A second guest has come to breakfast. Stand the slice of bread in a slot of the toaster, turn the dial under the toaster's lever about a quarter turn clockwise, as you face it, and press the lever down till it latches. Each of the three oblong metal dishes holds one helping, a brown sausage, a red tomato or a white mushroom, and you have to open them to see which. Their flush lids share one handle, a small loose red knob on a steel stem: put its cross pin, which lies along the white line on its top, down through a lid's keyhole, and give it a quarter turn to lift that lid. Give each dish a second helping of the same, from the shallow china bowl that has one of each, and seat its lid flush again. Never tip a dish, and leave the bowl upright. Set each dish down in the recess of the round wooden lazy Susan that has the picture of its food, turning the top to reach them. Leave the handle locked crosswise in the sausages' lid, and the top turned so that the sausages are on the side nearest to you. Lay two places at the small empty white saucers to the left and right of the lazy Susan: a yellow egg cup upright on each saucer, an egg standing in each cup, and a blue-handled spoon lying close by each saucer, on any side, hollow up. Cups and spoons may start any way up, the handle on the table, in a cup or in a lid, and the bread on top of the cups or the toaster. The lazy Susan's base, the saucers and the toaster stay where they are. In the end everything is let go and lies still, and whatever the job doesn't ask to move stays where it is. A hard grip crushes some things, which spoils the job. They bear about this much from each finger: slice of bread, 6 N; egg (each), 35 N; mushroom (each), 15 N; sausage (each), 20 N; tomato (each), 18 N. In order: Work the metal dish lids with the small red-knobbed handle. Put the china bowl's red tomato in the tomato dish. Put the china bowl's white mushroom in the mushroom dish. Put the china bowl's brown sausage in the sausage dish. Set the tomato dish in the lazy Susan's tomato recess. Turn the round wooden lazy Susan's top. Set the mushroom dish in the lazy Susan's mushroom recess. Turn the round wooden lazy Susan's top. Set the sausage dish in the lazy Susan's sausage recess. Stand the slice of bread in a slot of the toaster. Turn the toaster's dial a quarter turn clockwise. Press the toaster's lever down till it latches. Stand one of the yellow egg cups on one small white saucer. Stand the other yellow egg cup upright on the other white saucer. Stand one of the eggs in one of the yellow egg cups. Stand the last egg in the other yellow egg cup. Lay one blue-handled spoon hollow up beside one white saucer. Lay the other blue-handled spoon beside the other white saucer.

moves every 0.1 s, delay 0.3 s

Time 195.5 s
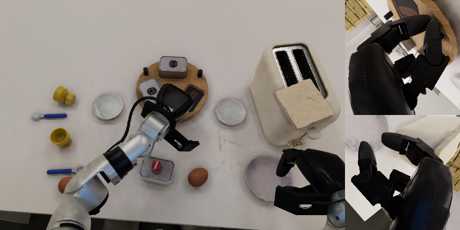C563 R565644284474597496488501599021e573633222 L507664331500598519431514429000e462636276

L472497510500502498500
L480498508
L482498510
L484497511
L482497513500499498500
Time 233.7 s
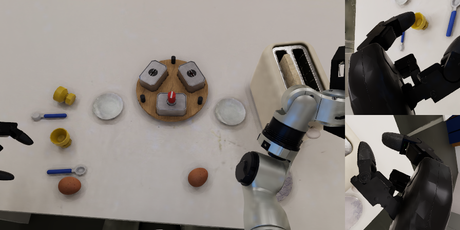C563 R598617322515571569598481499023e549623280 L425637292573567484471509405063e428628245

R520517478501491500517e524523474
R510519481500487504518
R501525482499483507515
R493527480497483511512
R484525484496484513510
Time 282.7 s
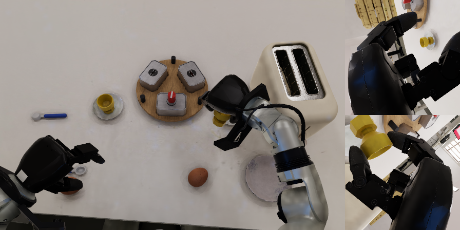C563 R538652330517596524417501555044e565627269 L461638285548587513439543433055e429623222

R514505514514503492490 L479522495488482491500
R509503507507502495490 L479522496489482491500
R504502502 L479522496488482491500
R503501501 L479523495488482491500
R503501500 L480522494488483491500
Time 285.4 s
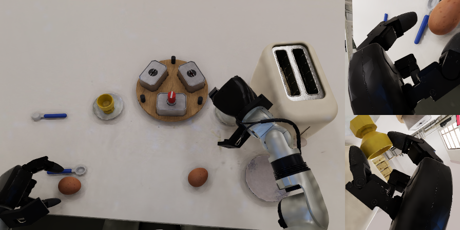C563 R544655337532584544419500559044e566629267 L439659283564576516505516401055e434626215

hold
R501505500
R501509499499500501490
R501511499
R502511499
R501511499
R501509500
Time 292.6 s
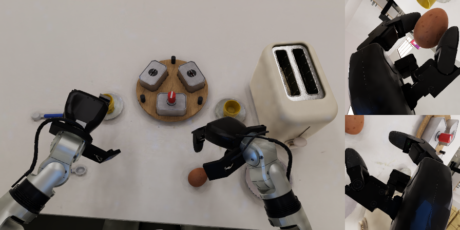C563 R527659300478593470432508573054e564640253 L456650324470588537446517418038e431628255

R498500496499500501506 L503497518505504515490
R499501497499500501505 L504495521506504515490
R499502497499500500505 L502495515505503510490
R499502497499499500505 L502496512504502508490
R499502498499499500505 L503494512504502508490
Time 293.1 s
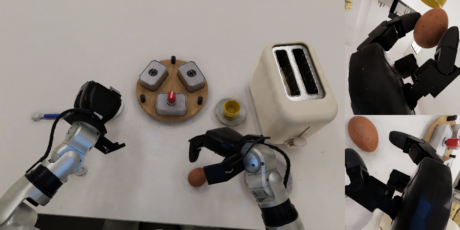C563 R524659295468586460434510574055e563643249 L457652333452575545437507422038e435629262

R499501498499499500505 L504493514505503508490
R499501498500500500505 L504493513505503508490
R499501499500500500505 L504493513505503508490
R500501500500500500505 L504493513505502508490
R500500501500500500505 L503493511504502506490
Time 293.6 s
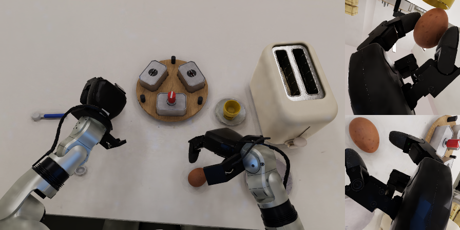C563 R524659295468585459434510574055e563643249 L458652336447570548435502424038e437629265

R500500501500500500505 L502493508504501504490
R500500501500500500505 L502493506503501503490
R500500501500500500505 L503492506503501502490
R500500500500500500505 L503492505503501501490
R500500500500500500505 L503492505503501501490
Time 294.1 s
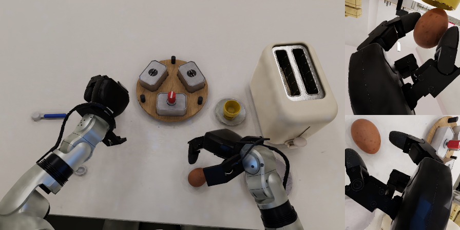C563 R524660294468585459433510574055e563643249 L458653338443565550433499425038e439629267

R500500500500500500505 L502494504503501501490
R500500500500500500505 L501495503
R500500500500500500505 L501498501
R500500500500500500505
R500500500500500500505
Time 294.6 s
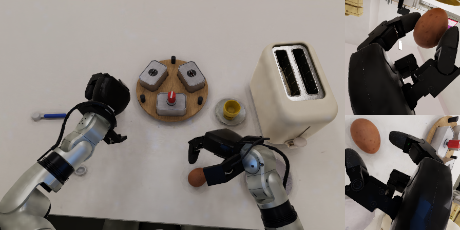C563 R524660294468585459434510574055e563643249 L459651339443563552433500426038e439629268

R500500500500500500505
R500500500500500500505
R500500500500500500505 L501504499
R500500500500500500505 L501508498499500499490
R500500500500500500505 L500510497
R500500500500500500505 L498512497
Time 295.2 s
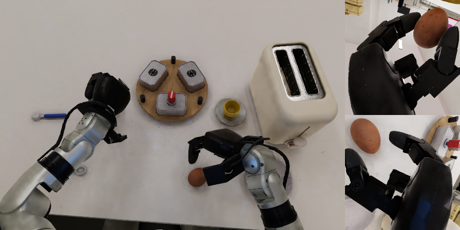C563 R524660294468585459434510574055e563643249 L459651340443563553433501426038e439629268

R500500500500500500505 L499511498499500499490
R500500500500500500505 L499509499
R500500500500500500505 L498509499
R500500500500500500505 L498510500
R500500500500500500505 L498508500
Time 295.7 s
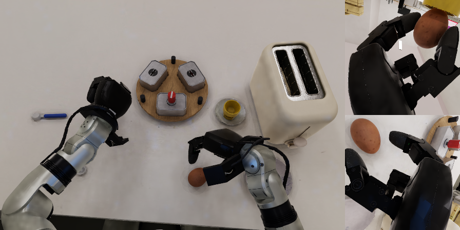C563 R524660294468585459434510574055e563643249 L460654339444564553432501427038e440630267

R500500500500500500505 L498505499
R500500500500500500505 L498503498
R500500500500500500505 L499503498
R500500500500500500505 L499502499
R500500500500500500505 L499502499
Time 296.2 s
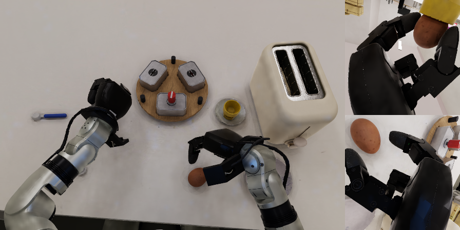C563 R524660294468585459434510574055e563643249 L459656339444564553432501426038e440631267

R500500500500500500505 L500502499
R500500500500500500505
R500500500500500500505
R500500500500500500505
R500500500500500500505 L500501499500500500525
R500500500500500500505 L500501500500500500525
R500500500500500500505 L500501500500500500520
R500500500500500500505 L500500500500500500513
R500500500500500500505 L500500500500500500509
R500500500500500500505 L500500500500500500507
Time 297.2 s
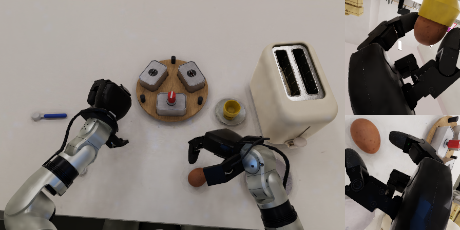C563 R524660294468585459434510574055e563643249 L459657339444564553432501426046e440631267

R500500500500500500505 L500500500500500500506
R500500500500500500505 L500500500500500500505
R500500500500500500505 L500500500500500500505
R500500500500500500505 L500500500500500500505
R500500500500500500505 L500500500500500500505
R500500500500500500505 L500500500500500500505
R500500500500500500505 L500500500500500500505
R498506497500500500505 L500500500500500500505
R496513495500500500505 L500500500500500500505
R495517494500500500505 L500500500500500500505
R496517494500500500505 L500500500500500500505
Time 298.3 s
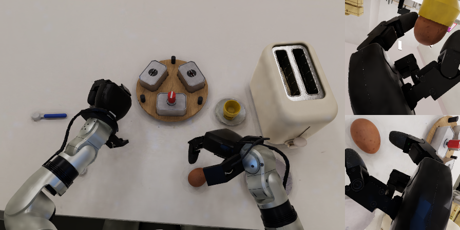C563 R523660294467585459433510574055e563643248 L459657339444564553432501426050e440631267

R497515494500500500505
R497513494500500499505
R498508496500500499460
R499504498500500499460
R500503498499500500460
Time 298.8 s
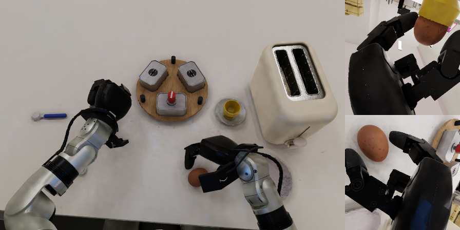C563 R521666292467585459433509574055e562644246 L459657339444564553432501426051e440631267

R500502498499500500466
R500502498499500500466
R500502498499500500466
R500500499
R499498499
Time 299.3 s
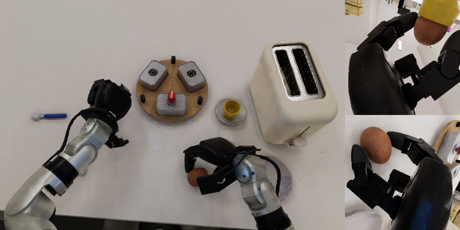C563 R521667292467586460433509574039e561645245 L459657339444564553432501426051e440631267

R498493500
R498488500
R500479500
R501472500
R501477501
R501487501
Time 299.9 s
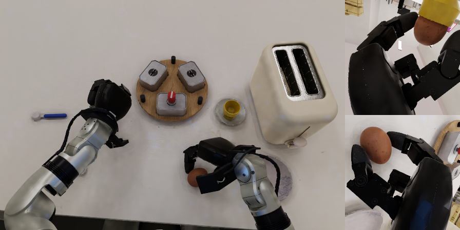C563 R521665291468585458434511574038e561645246 L459657339444564553432501426051e440631267

R501494501
R500496501
R500496501
R500497501
R500497501
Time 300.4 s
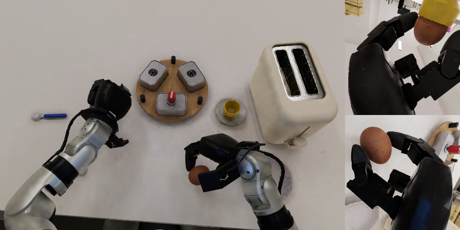C563 R521660291468585458433511574038e562644247 L459657339444564553432501426051e440631267

R500498501
hold
hold
hold
R504498509506499494490 L505494496
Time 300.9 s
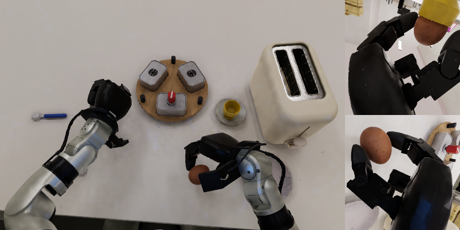C563 R521659291467585459433510574038e562644248 L459657339444564553432501426051e440631267

R508497517512499488490 L510488492
R511498523516498484490 L514482488
R511499523516498484490 L514479486500499499500
R512499524516498484490 L508479487500497497500
R512500524516498483490 L501479488499496495500
R513500524516498483490 L487483491498492491492
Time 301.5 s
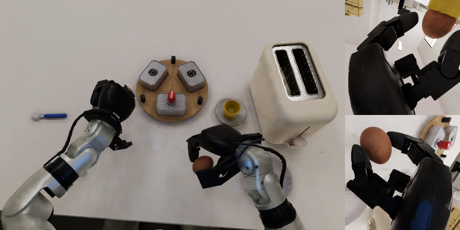C563 R524657297480593471433508574038e563642251 L463653336444564552432500426051e439631266

R513499524516499483490 L479486494496490488492
R513499525516499484490 L471489497496487486487
R513498526517499484490 L466489499496486485489
R514498526517498483490 L464492499495485484483
R514498526517499483490 L462493499495485484487
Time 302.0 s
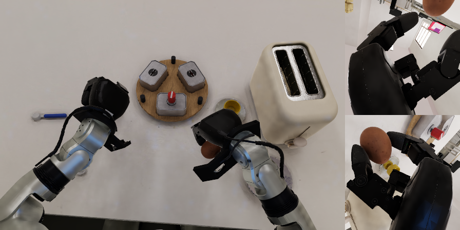C563 R529655308507600497432507573038e565638257 L458646332446573542442504419047e436628264

R514498526517499483490 L463499499495485484488
R514498526517499483490 L464504499495485484493
R515497526517499483490 L466511500495485484500
R515496526518499483490 L466515499495485484500
R515496527518499483490 L466519499495484484500
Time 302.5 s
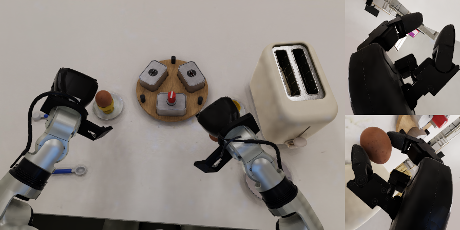C563 R534653318531593521430507571038e566635260 L443645332457587525463508408028e433626262

R515495527518499483490 L468522499495485484500
R512496519512500488490 L479514500497490490500
R511496517511500489490 L481511500498491491500
R510496517511500490490 L482510501499492491500
R511495518512500489490 L481512500498491490500
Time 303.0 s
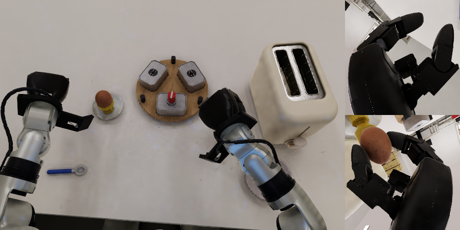C563 R539652327548578541429507570038e566633262 L431652332471595510484506402028e433626262

R508496513508500493490 L488507500499494493500
R507496511507500494490 L490505500499495494500
R506495510507500495490 L491504501499496495500
R506495511507501494490 L491505501499496495500
R506495510507501495490 L492505500499496495500
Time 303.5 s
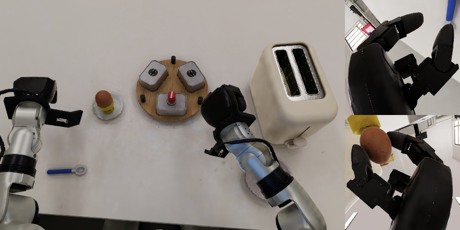C563 R542652332556565550429508570038e565633263 L424657332482598504496503400028e434626264

R506495509506501495490 L492504500499496496500
R506495509506501496490 L493503501499497496500
R505495509506501496490 L493504501500497496500
R505495508505501496490 L494503500500497497500
R504496506504501497490e502493504 L496501500
